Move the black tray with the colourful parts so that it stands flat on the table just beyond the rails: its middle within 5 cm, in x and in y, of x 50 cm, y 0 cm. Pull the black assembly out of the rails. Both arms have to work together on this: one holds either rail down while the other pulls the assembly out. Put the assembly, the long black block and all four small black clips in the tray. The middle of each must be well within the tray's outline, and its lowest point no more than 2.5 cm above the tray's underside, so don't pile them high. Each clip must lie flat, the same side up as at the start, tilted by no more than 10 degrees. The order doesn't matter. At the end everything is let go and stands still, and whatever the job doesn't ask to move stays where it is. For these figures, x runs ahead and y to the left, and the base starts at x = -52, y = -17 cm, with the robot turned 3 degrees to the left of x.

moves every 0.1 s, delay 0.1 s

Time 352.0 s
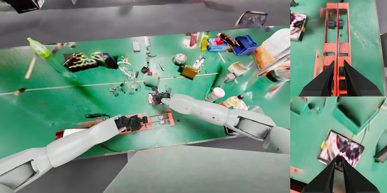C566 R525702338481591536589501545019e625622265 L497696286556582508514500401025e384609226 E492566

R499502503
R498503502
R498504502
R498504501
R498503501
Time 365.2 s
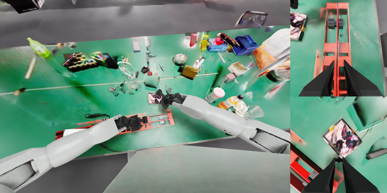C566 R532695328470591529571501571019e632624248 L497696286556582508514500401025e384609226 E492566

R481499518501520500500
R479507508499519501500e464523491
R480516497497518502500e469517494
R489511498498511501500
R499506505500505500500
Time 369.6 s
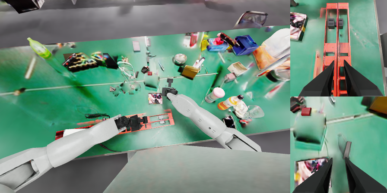C566 R553692357512582556598498482034e609638238 L497696286556582508514500401025e384609226 E492566

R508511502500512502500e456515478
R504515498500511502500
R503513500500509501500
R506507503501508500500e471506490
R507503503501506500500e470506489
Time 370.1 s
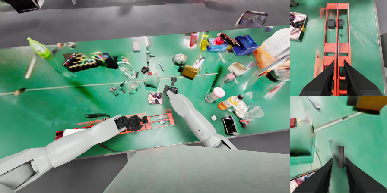C566 R559696360522580555593499465034e593644232 L497696286556582508514500401025e384609226 E492566

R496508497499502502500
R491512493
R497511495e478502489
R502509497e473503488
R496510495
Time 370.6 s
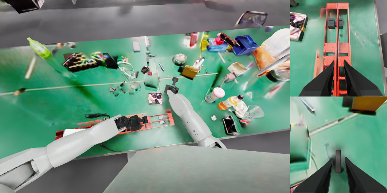C566 R563698362524580556592499461034e585646229 L497696286556582508514500401025e384609226 E492566

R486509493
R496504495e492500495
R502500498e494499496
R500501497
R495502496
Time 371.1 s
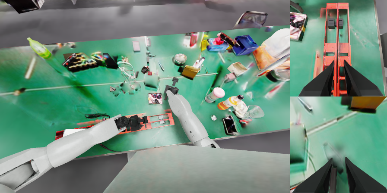C566 R560700360523580555592500462034e580647227 L497696286556582508514500401025e384609226 E492566

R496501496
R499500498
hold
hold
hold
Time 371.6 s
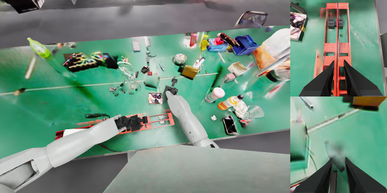C566 R559701359522581554593500463034e578647226 L497696286556582508514500401025e384609226 E492566

hold
R493499489496500501500
R486499480493499503500
R483499477493499503500e472500483
R488499486496499502500e472500486
R489500488496500502500
R487500488496499503500
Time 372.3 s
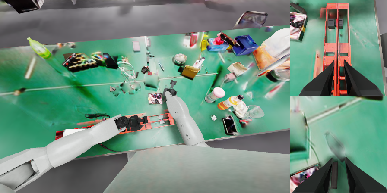C566 R553702352517587546593500464034e570647222 L497696286556582508514500401025e384609226 E492566

R493498490496499501500
R497498491497500500500e485498493
R496498492497500501500e484498494
R492498492
R491499492497499501500
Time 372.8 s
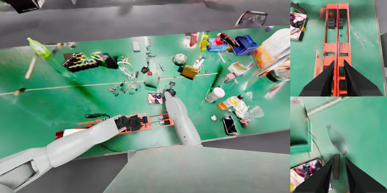C566 R550701348515589542594501465034e565647220 L497696286556582508514500401025e384609226 E492566

R495499493
R497498495498500500500
R499498497
hold
R502498500
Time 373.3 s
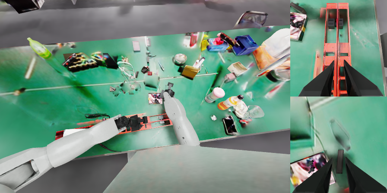C566 R548702346514591540594500466034e563647219 L497696286556582508514500401025e384609226 E492566

R502498500
R501498500
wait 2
R500504499
R501508499
R501508500
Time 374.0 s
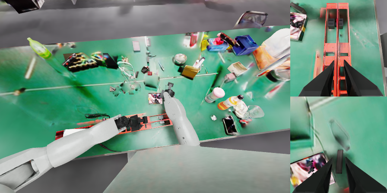C566 R549702346514591540594500465034e563647219 L497696286556582508514500401025e384609226 E492566

R501508499
R501507500
R501507500
R501507500
R501504501
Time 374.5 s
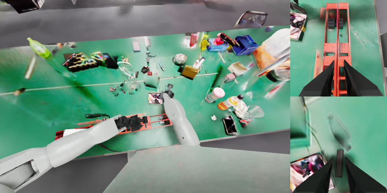C566 R549706345514591539594500465034e564647219 L497696286556582508514500401025e384609226 E492566

hold
hold
R500499501
R500498502
R501498501
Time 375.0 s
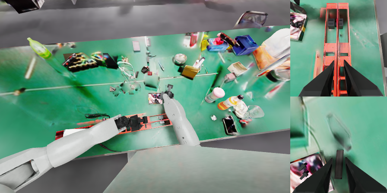C566 R549707345514591539594500465034e565647219 L497696286556582508514500401025e384609226 E492566

hold
R500499500500500500476
R500499500500500500476
R500499500500500500487
R500499500500500500493
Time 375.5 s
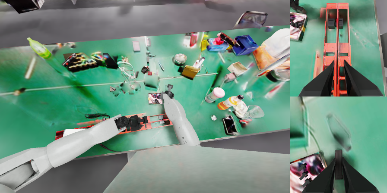C566 R549707345515591540594500465018e565647219 L497696286556582508514500401025e384609226 E492566

R500499500500500501493
R500499500500500501493
R500490500
R499482500
R497469500500493500490
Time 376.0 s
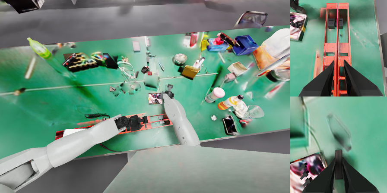C566 R549705346514591540594500466018e566647219 L497696286556582508514500401025e384609226 E492566

R494461500500485500490
R482469499500482500490
R476481498501483499490
R480492497500489499490
R481499499500490500490
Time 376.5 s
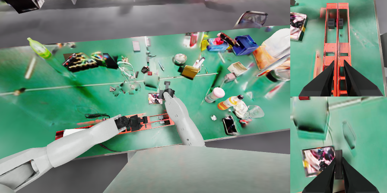C566 R538695343502591541600502491018e573647219 L497696286556582508514500401025e384609226 E492566

R488501504501490499490
R482502503501489500490
R492501501500494499490
R501505502
R502507502
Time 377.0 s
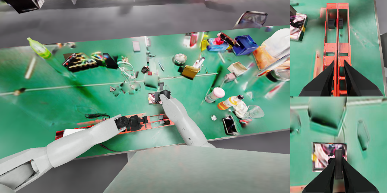C566 R533697344498591542600501503018e580647223 L497696286556582508514500401025e384609226 E492566

R501508501e511497506
R500505501e511497506
R502503502
R504502504
R502503503
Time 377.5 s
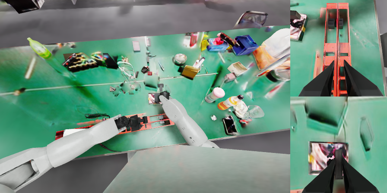C566 R533701343498591542600500503018e583646224 L497696286556582508514500401025e384609226 E492566

R501503502
R500503502
Re507497505
Re506498504
R502499501
